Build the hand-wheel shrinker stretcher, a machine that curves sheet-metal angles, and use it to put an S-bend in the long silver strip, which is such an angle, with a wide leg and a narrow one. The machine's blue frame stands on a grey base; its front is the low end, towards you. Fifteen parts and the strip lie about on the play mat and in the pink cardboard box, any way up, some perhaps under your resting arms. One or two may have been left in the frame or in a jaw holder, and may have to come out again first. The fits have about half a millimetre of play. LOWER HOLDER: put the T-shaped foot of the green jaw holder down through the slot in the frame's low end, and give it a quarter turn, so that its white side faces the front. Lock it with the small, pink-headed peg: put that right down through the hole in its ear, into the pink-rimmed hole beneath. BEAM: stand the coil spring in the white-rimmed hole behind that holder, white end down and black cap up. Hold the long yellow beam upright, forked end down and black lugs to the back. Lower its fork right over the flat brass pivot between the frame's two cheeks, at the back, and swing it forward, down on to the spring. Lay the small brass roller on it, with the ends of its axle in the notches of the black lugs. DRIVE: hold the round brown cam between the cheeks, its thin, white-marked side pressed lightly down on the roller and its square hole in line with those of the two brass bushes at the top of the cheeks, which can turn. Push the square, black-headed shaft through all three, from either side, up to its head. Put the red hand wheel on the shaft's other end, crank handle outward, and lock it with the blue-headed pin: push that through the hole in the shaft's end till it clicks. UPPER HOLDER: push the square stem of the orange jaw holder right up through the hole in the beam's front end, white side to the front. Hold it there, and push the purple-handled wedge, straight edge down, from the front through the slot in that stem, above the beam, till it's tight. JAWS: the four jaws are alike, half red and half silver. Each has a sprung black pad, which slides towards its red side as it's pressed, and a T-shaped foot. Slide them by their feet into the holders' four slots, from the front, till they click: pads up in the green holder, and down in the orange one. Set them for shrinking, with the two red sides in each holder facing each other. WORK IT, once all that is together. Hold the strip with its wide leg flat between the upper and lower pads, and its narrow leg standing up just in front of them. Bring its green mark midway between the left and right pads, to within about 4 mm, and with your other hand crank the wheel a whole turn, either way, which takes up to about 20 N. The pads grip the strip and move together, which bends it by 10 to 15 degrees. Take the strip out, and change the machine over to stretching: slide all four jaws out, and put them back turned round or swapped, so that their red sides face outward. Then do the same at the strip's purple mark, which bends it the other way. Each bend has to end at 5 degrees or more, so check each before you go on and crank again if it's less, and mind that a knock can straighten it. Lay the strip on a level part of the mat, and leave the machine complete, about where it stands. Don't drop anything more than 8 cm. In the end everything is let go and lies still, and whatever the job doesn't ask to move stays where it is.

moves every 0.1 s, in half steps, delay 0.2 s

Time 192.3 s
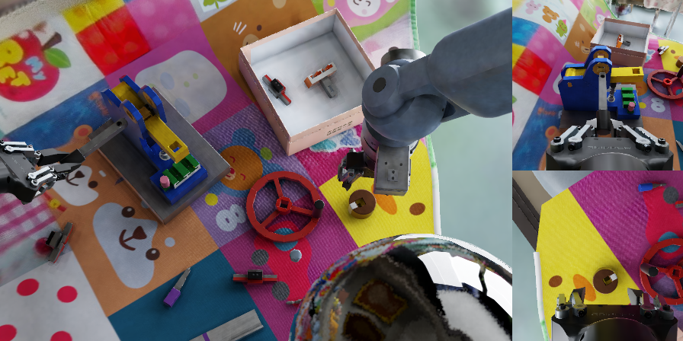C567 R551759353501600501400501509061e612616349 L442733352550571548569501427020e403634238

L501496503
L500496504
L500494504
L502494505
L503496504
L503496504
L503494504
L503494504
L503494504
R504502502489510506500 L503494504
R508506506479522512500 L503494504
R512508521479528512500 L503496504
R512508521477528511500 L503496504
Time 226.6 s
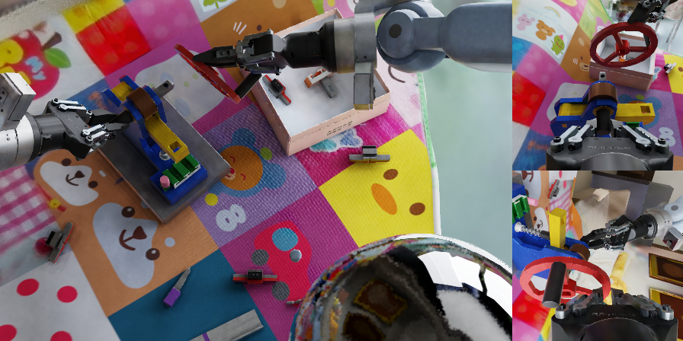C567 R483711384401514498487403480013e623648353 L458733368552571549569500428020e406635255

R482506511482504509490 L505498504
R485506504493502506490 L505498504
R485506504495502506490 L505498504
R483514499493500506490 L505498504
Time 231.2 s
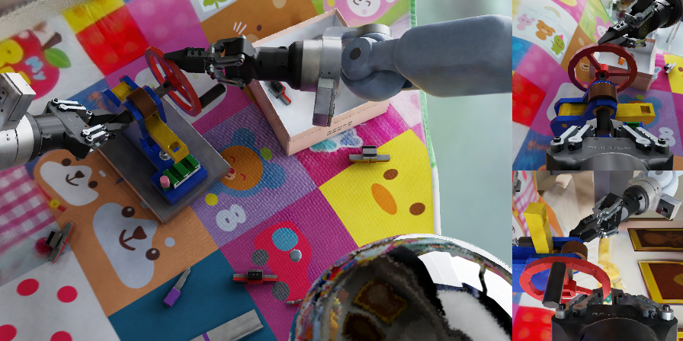C567 R472717386400502503498400501013e611657359 L458733368552571549569500428020e406635255

L505498504
R495500496 L505498504
R487500490 L505498504
R483500483 L505498504
R484500486 L505498504
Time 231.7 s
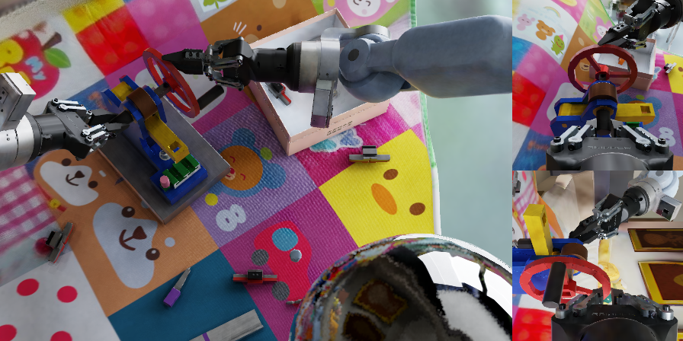C567 R471717385400502503498400501013e610657359 L458733368552571549569500428020e406635255

R489500490 L505498504
R491500491 L505498504
R491500491 L505498504
R489500490 L505498504
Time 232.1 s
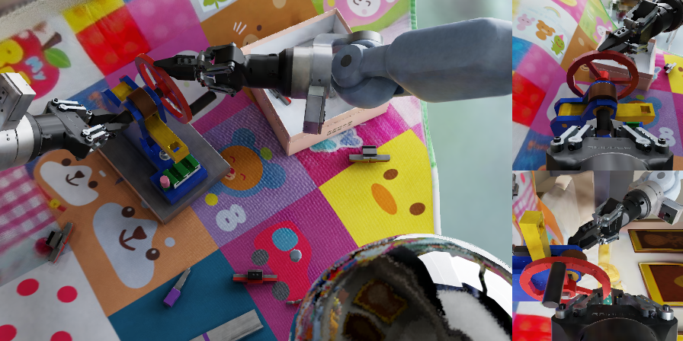C567 R469717383400502503498400501013e609657359 L458733368552571549569500428020e406635255

R491500491 L505498504
R494500493 L505498504
R495500496 L505498504
R495500496e492490503 L505498504
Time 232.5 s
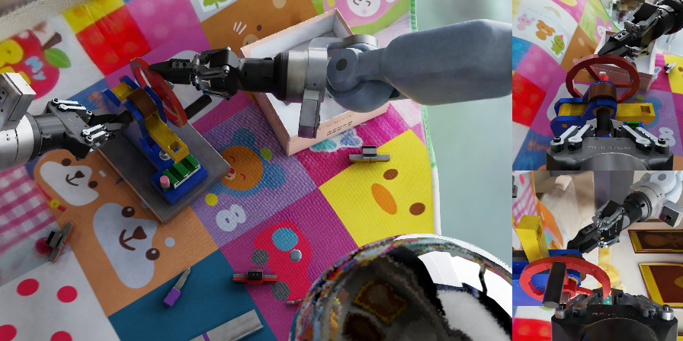C567 R468717382400502503498400501013e608657359 L458733368552571549569500428020e406635255

Re493490501 L505498504
L505498504
L505498504
L505498504
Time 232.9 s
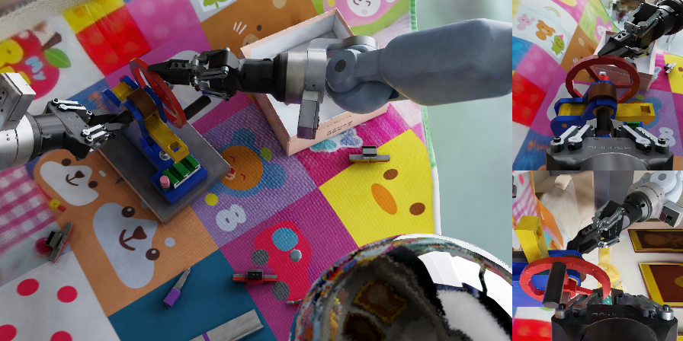C567 R467717382400502504498400501013e607656360 L458733368552571549569500428020e406635255

L505498504
L505498504
L505498504
L505498504
L505498504
L505498504
L505498504
L505498504
R500500500 L505498504
L505498504
R500500500498500499518 L505498504
R500500500498500499518 L505498504
R502500501500500500515 L505498504
R503504499501500498505 L505498504
R512504499 L505498504
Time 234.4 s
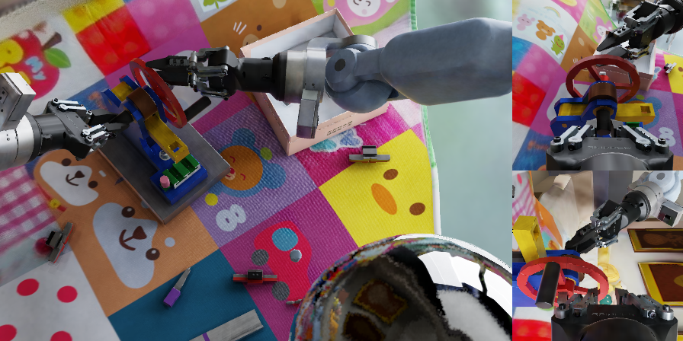C567 R467717382400501504499400502028e607656360 L458733368552571549569500428020e406635255

R522504499 L505498504
R550506501 L505498504
R569506499 L505498504
R548506500 L505498504
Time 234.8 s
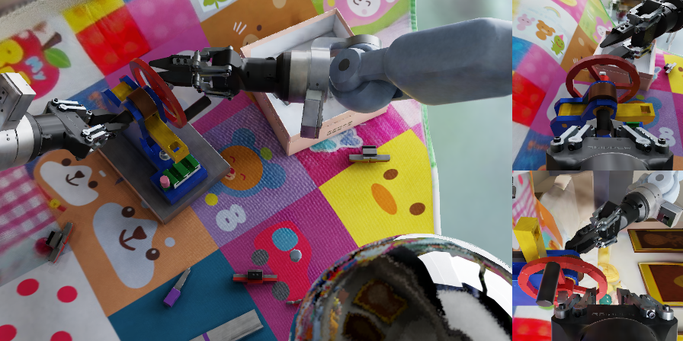C567 R471716381400502503498400501029e610655359 L458733368552571549569500428020e406635255

R532500484485502495500 L505498504
R533492467474504490500 L505498504
R544502459468508487500 L505498504
R543512450467508487500 L505498504
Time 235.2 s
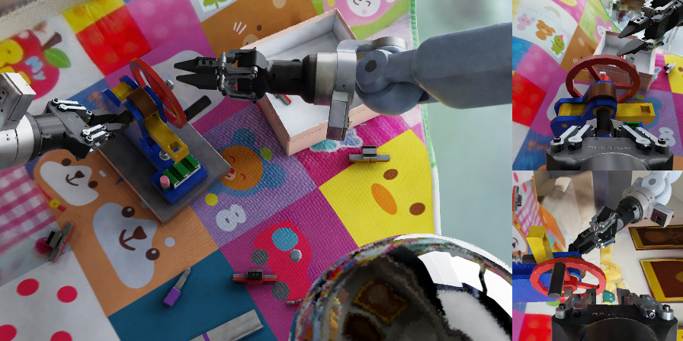C567 R480716379400506506495401510029e619652355 L458733368552571549569500428020e406635255

R548524445467506487500 L505498504
R549526446467506489500 L505498504
R536520461477504492500 L505498504
R534522461479504493500 L505498504
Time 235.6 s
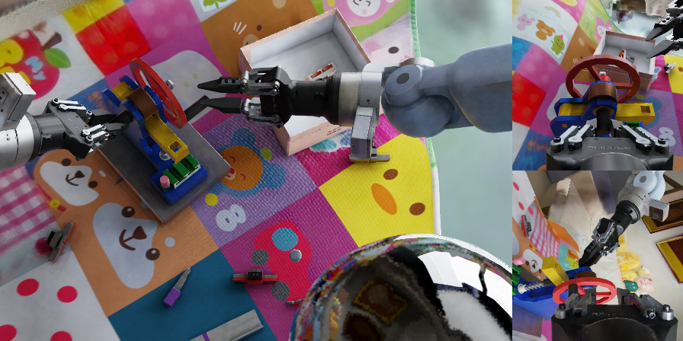C567 R489719370402516509488407534029e630649349 L458733368552571549569500428020e406635255

R543526456476506491500 L505498504
R545532455476506491500 L505498504
R543528456477504492500 L505498504
R546532453477506492500 L505498504
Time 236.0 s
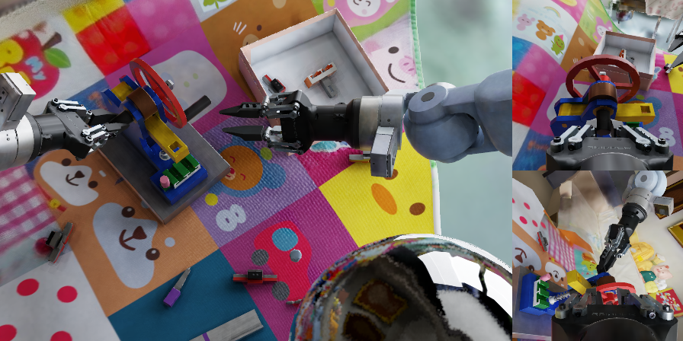C567 R496724363403523510484414548029e638649343 L458733368552571549569500428020e406635255

R547534451476506491500 L505498504
R546536449476504491500 L505498504
R547534451477506492500 L505498504
R548538449477506492500 L505498504
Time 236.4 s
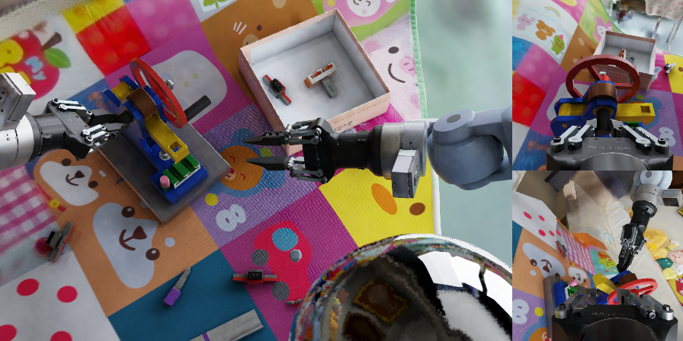C567 R505730354405530509481424562029e646650336 L458733368552571549569500428020e406635255

R548538449476506491500 L505498504
R547538451476506491500 L505498504
R545538450477506492500 L505498504
R545540450477506492500 L505498504
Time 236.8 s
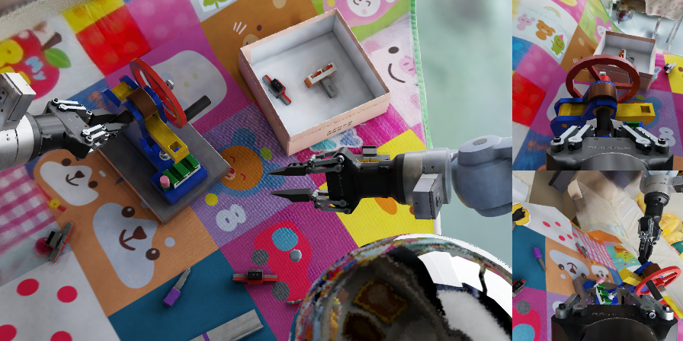C567 R513737345407537508480435573029e652651328 L458733368552571549569500428020e406635255

R547542451476506491500 L505498504
R545542450476506491500 L505498504
R545542450476506491500 L505498504
R545544450474506490500 L505498504
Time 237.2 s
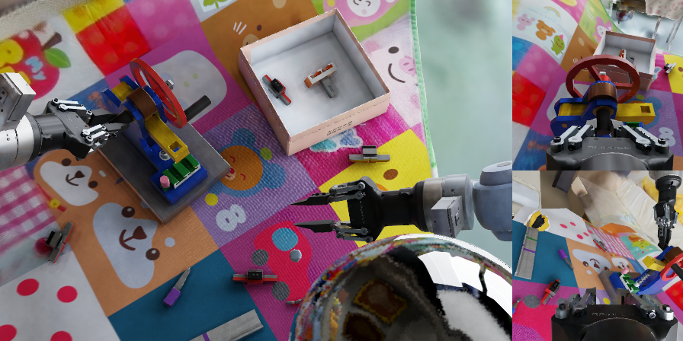C567 R522745336410544505480448583029e658653319 L458733368552571549569500428020e406635255

R540542457476506491500 L505498504
R538544456474506490500 L505498504
R542548453472508489500 L505498504
R537542464477506492500 L505498504
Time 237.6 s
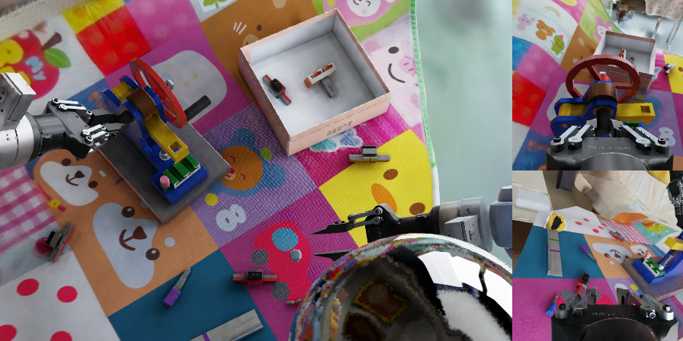C567 R531753326413550500481467593029e662654312 L458733368552571549569500428020e406635255

R533542467476506491500 L505498504
R532542469475506488500 L505498504
R527540471478504490500 L505498504
R519534478484504492500 L505498504
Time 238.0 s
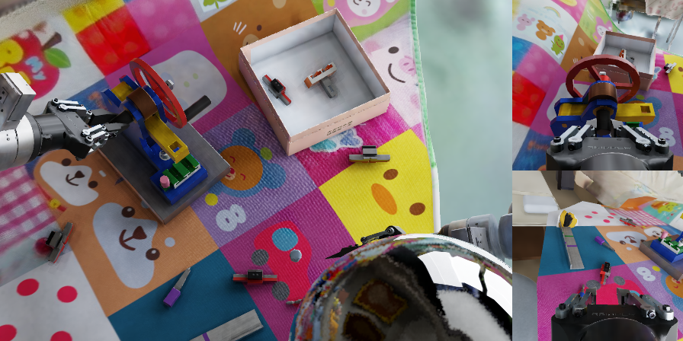C567 R536760320416554496484483597029e662654312 L458733368552571549569500428020e406635255

R515534483489502495500 L505498504
R513530486491502496500 L505498504
R511526490493502497500 L505498504
R509520491495502497500 L505498504
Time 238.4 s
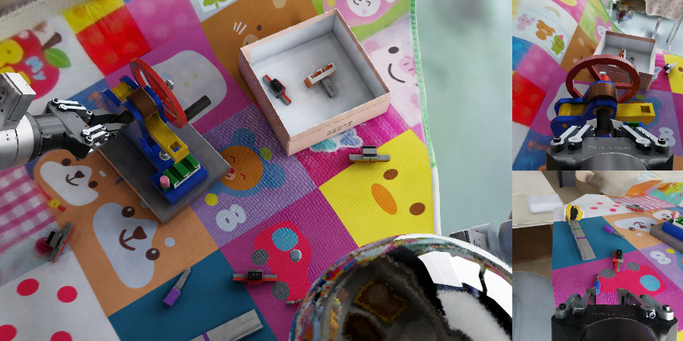C567 R539766316419557491485495599029e659654317 L458733368552571549569500428020e406635255

R509518491495502496500 L505498504
R509518491495502496500 L505498504
R508518493495500497500 L505498504
R510518493 L505498504
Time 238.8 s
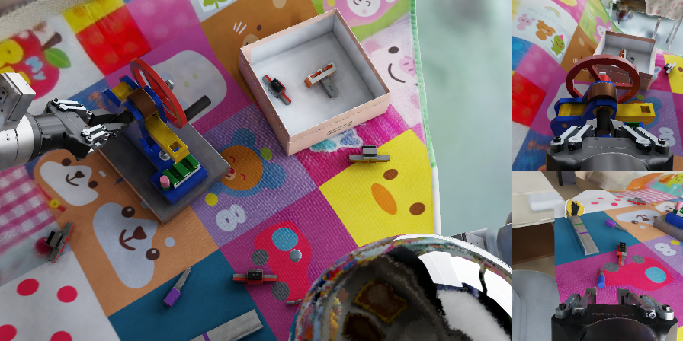C567 R539769314419558491487498599029e657654321 L458733368552571549569500428020e406635255

R509514495496500498500 L505498504
R506510496 L505498504
R506506496 L505498504
R505504498 L505498504
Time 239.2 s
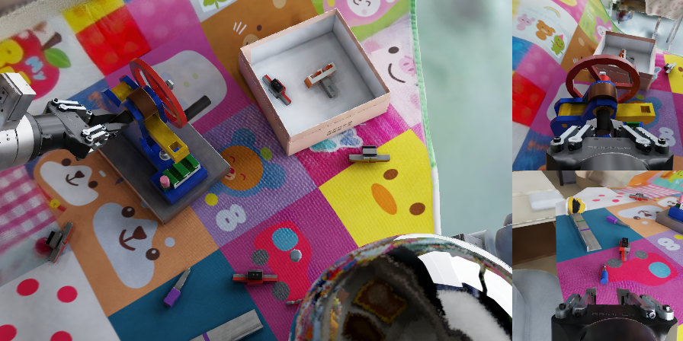C567 R540771314420558489487500599029e655654324 L458733368552571549569500428020e406635255

R505504498 L505498504
R505504498 L505498504
R505504498 L505498504
R505504498 L505498504
R505504498 L505498504
R504504500 L505498504
L505498504
L505498504
L505498504
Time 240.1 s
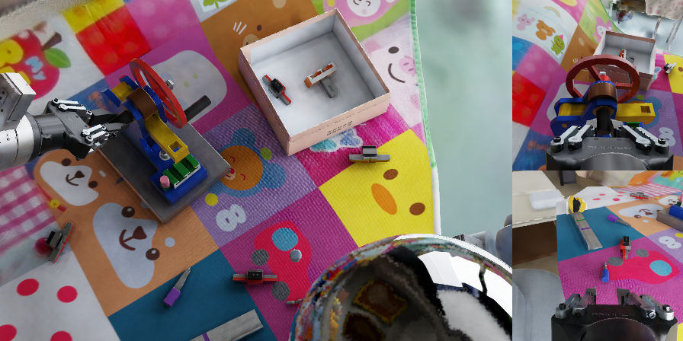C567 R540771313420559489487501599029e654654325 L458733368552571549569500428020e406635255

L505498504
R486502498500502500500 L505498504
R469504496 L505498504
R474500494 L505498504
R477504493 L505498504
R478508496501502498500 L505498504
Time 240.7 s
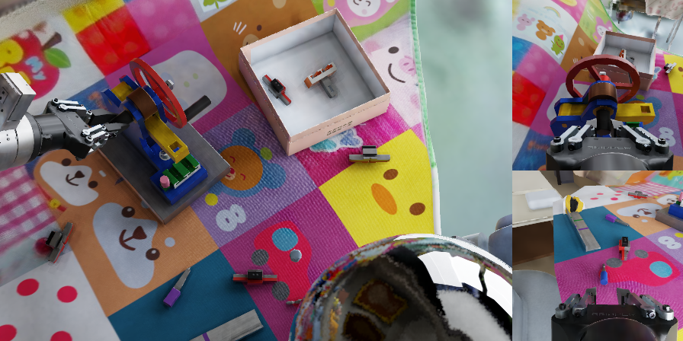C567 R537772313420559490488500599029e651655329 L458733368552571549569500428020e406635255

R476508495 L505498504
R485502495e472502531 L505498504
R486504496e470500530 L505498504
R488504497 L505498504
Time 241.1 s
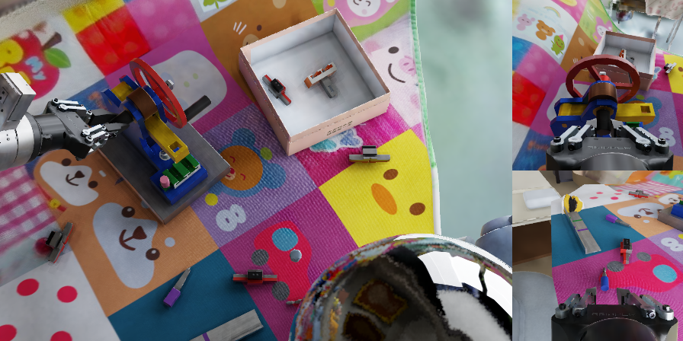C567 R533774313420559491488500599029e646657336 L458733368552571549569500428020e406635255

R488506497 L505498504
R490506502 L505498504
R490506502e473502525 L505498504
R490506502e469502528 L505498504
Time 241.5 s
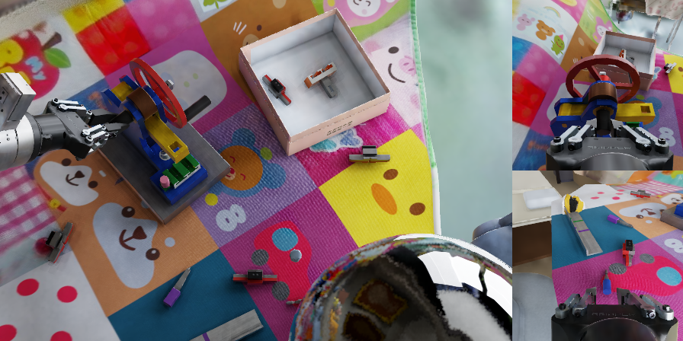C567 R531775312420559490488500599029e641658340 L458733368552571549569500428020e406635255

R494506499 L505498504
R496504500 L505498504
L505498504
L505498504
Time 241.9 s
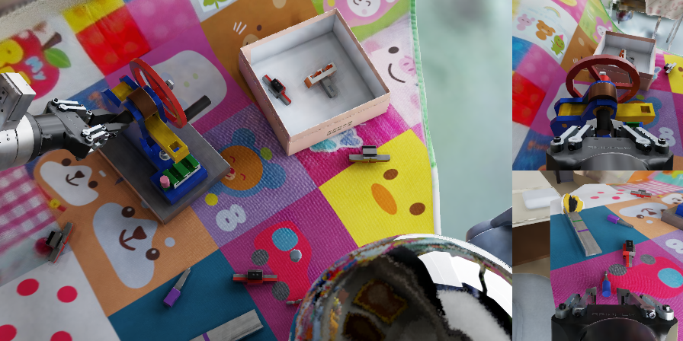C567 R530776312420559490488500599029e638658343 L458733368552571549569500428020e406635255

R499500502500500500471 L505498504
R499500502500500500471 L505498504
R499500502500500500481 L505498504
R499500502500500500490 L505498504
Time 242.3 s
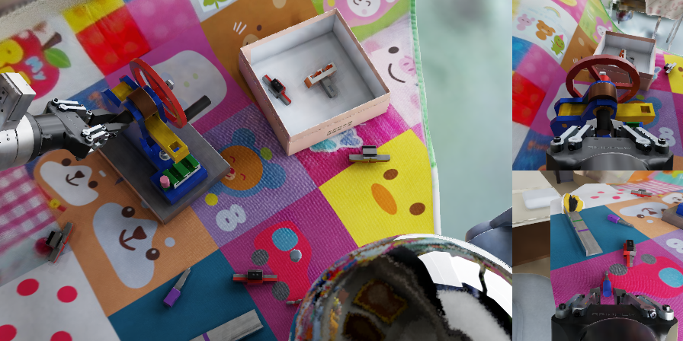C567 R530776312420559490488500599011e637658344 L458733368552571549569500428020e406635255

R499500502500500500490 L505498504
R499500502500500500490 L505498504
L505498504
L505498504
L505498504
L505498504
L505498504
L505498504
L505498504
L505498504
L505498504
L505498504
L505498504
L505498504
L505498504
R500494500 L505498504
R500490500 L505498504
R499476497 L505498504
R500464496 L505498504
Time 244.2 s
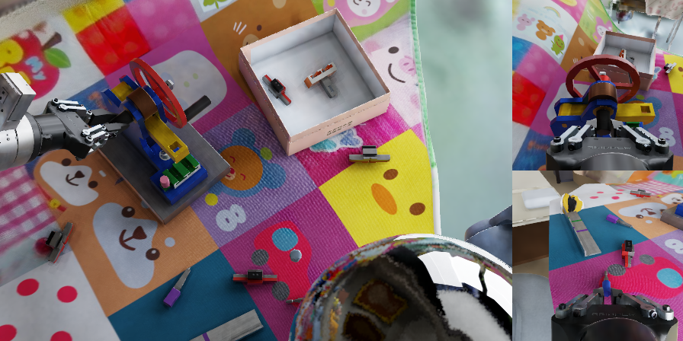C567 R530775313420559491488500599011e639657342 L458733368552571549569500428020e406635255

R498438510508496502490 L505498504
R497420525516492503490 L505498504
R490428531524486505490 L505498504
R491450529531482505490 L505498504
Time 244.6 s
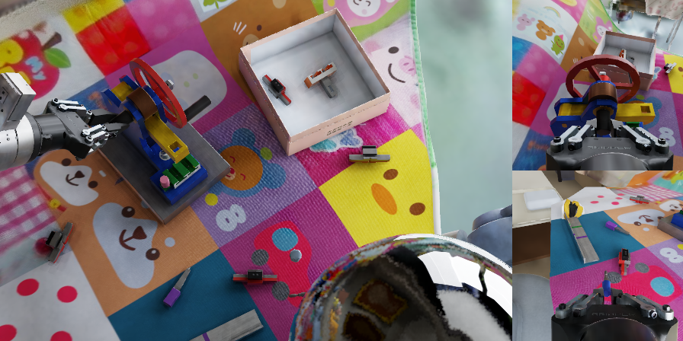C567 R530765315421560491485495599011e646652335 L458733368552571549569500428020e406635255

R494462528532482506490 L505498504
R495466529531482505490 L505498504
R495466531531482504490 L505498504
R495464535533482504490 L505498504
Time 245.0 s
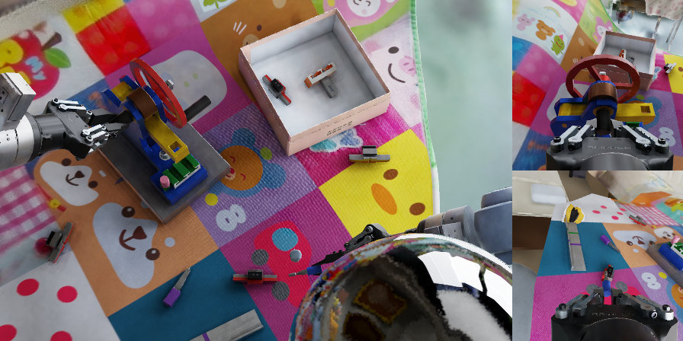C567 R529757322420559493472472592011e655650323 L458733368552571549569500428020e406635255

R492464536532482508490 L505498504
R491464542532482508490e525538446 L505498504
R494466546532482506490 L505498504
R491464549532482506490 L505498504
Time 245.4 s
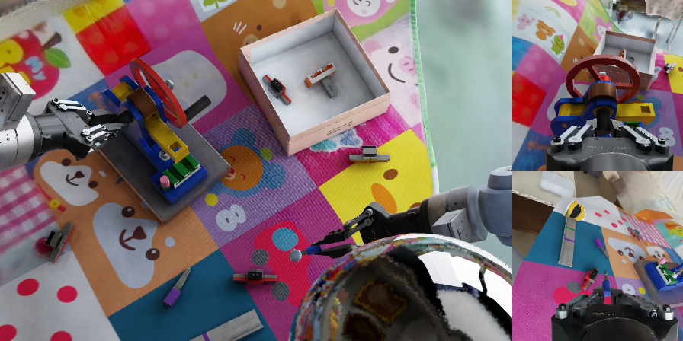C567 R529751328419558495461451578011e661654313 L458733368552571549569500428020e406635255

R491466547532480506490 L505498504
R494468546532478506490 L505498504
R492468549532480508490 L505498504
R490468550532480508490 L505498504
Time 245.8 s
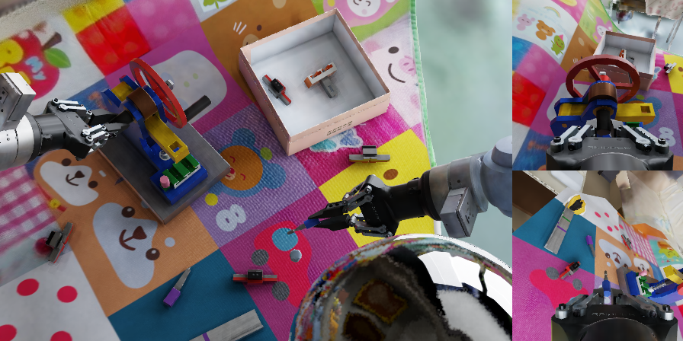C567 R527744337417555496453433558011e662656311 L458733368552571549569500428020e406635255

R491470549531480505490 L505498504
R491470549531480505490 L505498504
R486468549532478508490 L505498504
R487470547530478507490 L505498504
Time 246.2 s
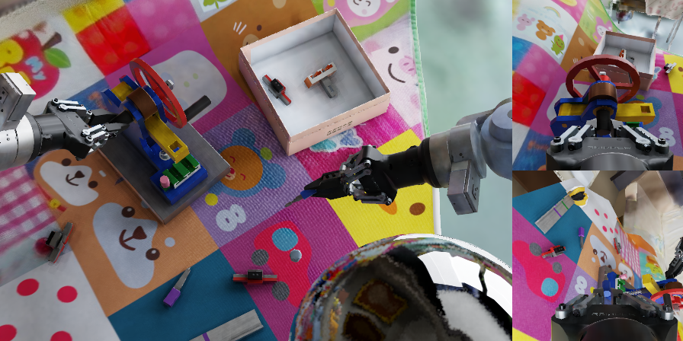C567 R525737347414551496450420535011e658650318 L458733368552571549569500428020e406635255

R486474544529478505490 L505498504
R483474545531478505490 L505498504
R482474544531476505490 L505498504
R482476543528476506490 L505498504
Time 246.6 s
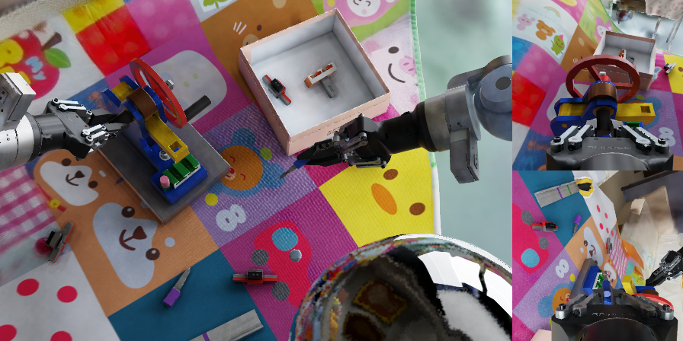C567 R521731356413548492451413507011e652642327 L458733368552571549569500428020e406635255

R479476541528476506490 L505498504
R478478538529476505490 L505498504
R474476537527476504490 L505498504
R474476537526476506490 L505498504
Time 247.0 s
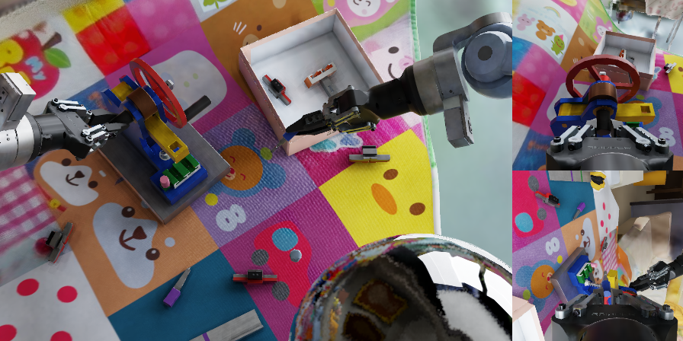C567 R517725364413547487456412480011e644637335 L458733368552571549569500428020e406635255

R473478534529476505490 L505498504
R471480533527476504490 L505498504
R467478529527474504490e441472537 L505498504
R466480530527474504490e439470536 L505498504
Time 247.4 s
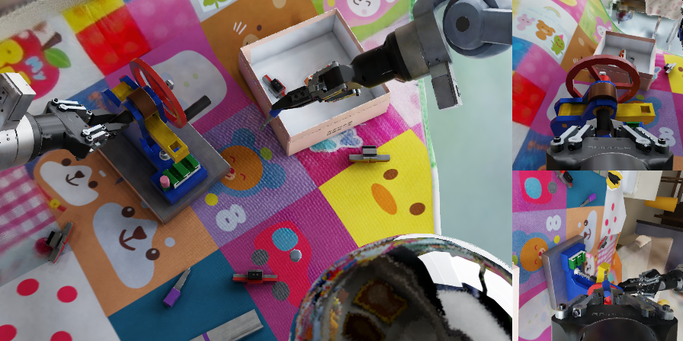C567 R511720370414547480465417456011e635633342 L458733368552571549569500428020e406635255

R468482527528474502490 L505498504
R468482527528474502490 L505498504
R463482523525474503490 L505498504
R461484522526474501490 L505498504
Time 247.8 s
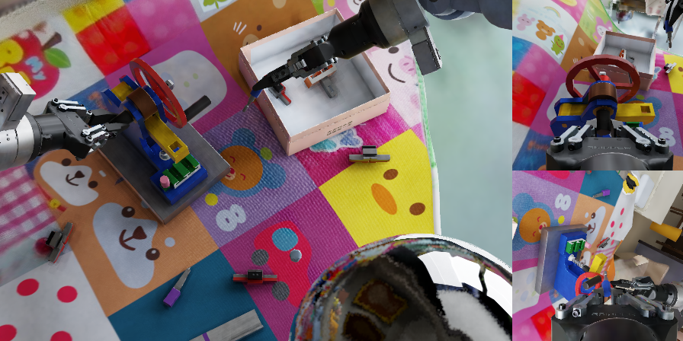C567 R504716375418550473477428435011e624628348 L458733368552571549569500428020e406635255

R461488517527474499490 L505498504
R460486515526472501490 L505498504
R461490513527472499490 L505498504
R462492515527474499490 L505498504
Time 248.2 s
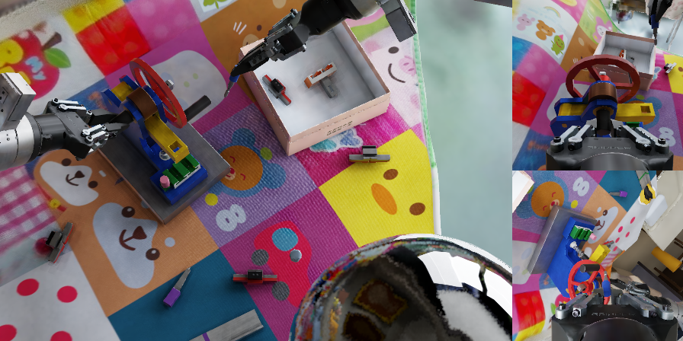C567 R496713378423555468492442419011e612625352 L458733368552571549569500428020e406635255

R460490510525474498490 L505498504
R463494509526474497490 L505498504
R462496506527472495490 L505498504
R463496505527472495490 L505498504
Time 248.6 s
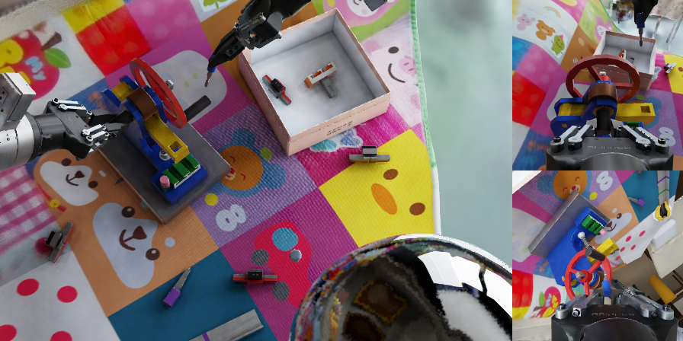C567 R488711381431563465508458409011e600622355 L458733368552571549569500428020e406635255

R463496505527474495490 L505498504
R466500506527474495490 L505498504
R470502504528474493490 L505498504
R470504504526474492490 L505498504
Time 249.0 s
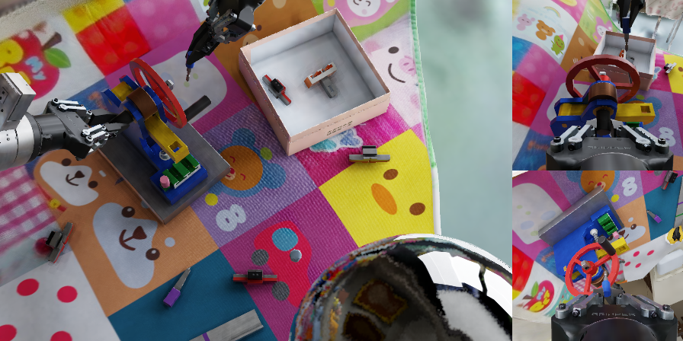C567 R480711381441573466525476406011e588618355 L458733368552571549569500428020e406635255

R471506500527474490490 L505498504
R475510502527476490490 L505498504
R481516502519484493490 L505498504
R489522504511492496490 L505498504
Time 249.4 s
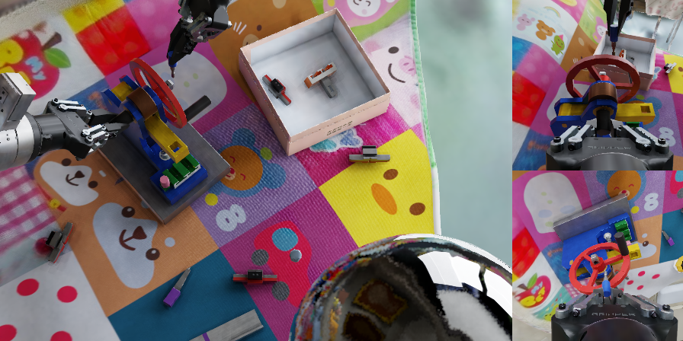C567 R474712381451582471541492409011e578615354 L458733368552571549569500428020e406635255

R496526503506494496490 L505498504
R496522500506496496490 L505498504
R496518500504496497490 L505498504
R498516499504496497490e499514506 L505498504
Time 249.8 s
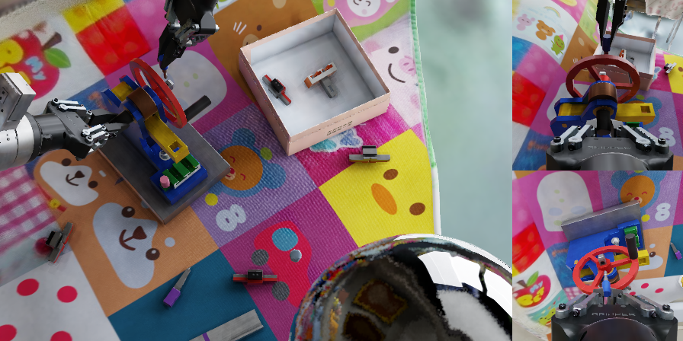C567 R472716382454585474545497411011e573615353 L458733368552571549569500428020e406635255

R498518499e501516507 L505498504
R495514497503498499490 L505498504
R498514499 L505498504
R501508498 L505498504
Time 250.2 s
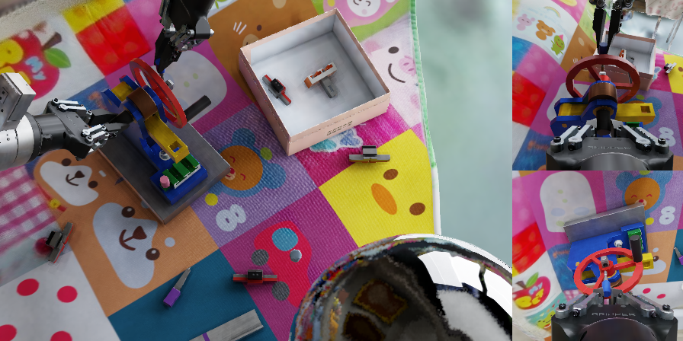C567 R471718382456586475546498411011e572617354 L458733368552571549569500428020e406635255

R503506499 L505498504
R503504499 L505498504
R503504499 L505498504
R503504499 L505498504
R503504499 L505498504
R503504499 L505498504
R503504499 L505498504
L505498504
L505498504
L505498504
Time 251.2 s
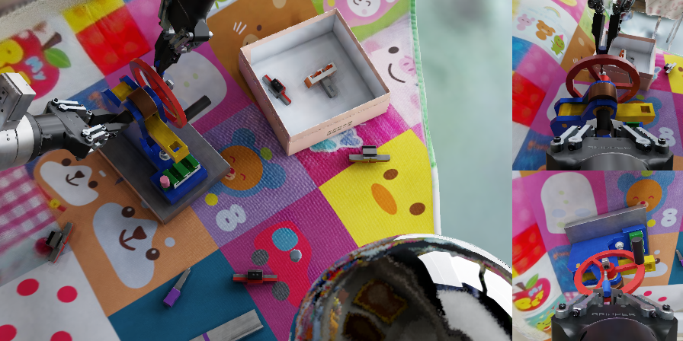C567 R471719382456586475547498412011e571617354 L458733368552571549569500428020e406635255

L505498504
L505498504
R502500501499500502490 L505498504
R504500500496500503490 L505498504
R506502501496500505490 L505498504
R505500498496498505490 L505498504
R503500499 L505498504
R498500499e513512506 L505498504
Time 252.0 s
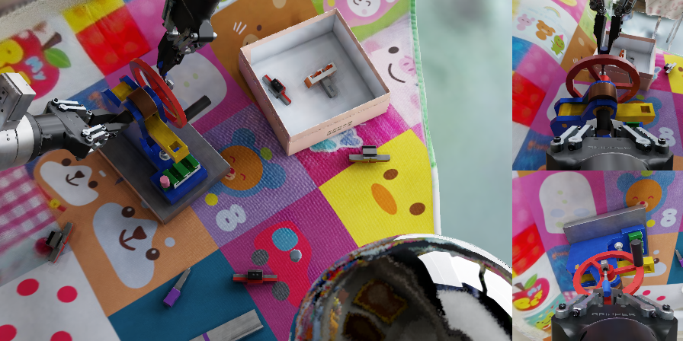C567 R472720382454585473548498412011e573619355 L458733368552571549569500428020e406635255

R497504501e512514508 L505498504
R498506499 L505498504
R500506500 L505498504
R499506502 L505498504
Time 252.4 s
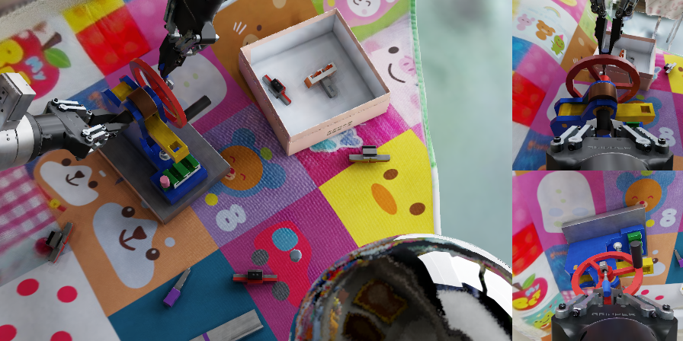C567 R472721382454585473548498412011e574621356 L458733368552571549569500428020e406635255

R498510499 L505498504
R498508499 L505498504
R501504498 L505498504
L505498504
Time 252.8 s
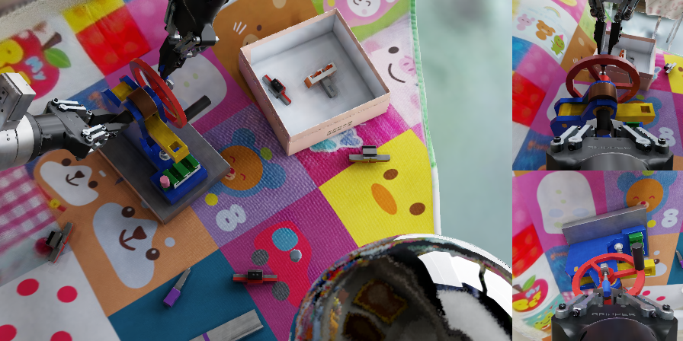C567 R472723382454584473548498412011e574621356 L458733368552571549569500428020e406635255

L505498504
L505498504
L505498504
L505498504
L505498504
L505498504
L505498504
L505498504
L505498504
L505498504
L505498504
R500506500 L505498504
R500510500 L505498504
R500510500 L505498504
R501514503 L505498504
R501516503 L505498504
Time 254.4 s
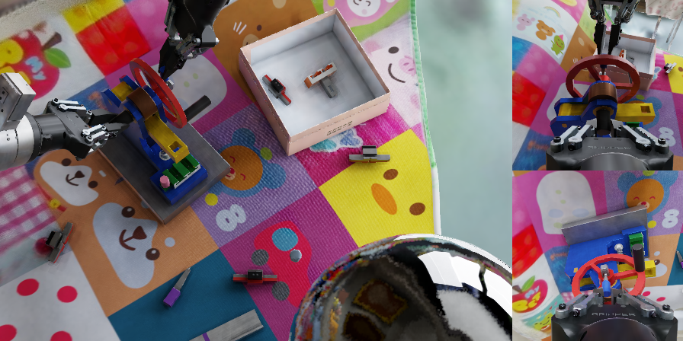C567 R472724382454584473548498412012e574622357 L458733368552571549569500428020e406635255

R501514503 L505498504
R501508503 L505498504
R501506503e507508503 L505498504
R501504503e507506503 L505498504
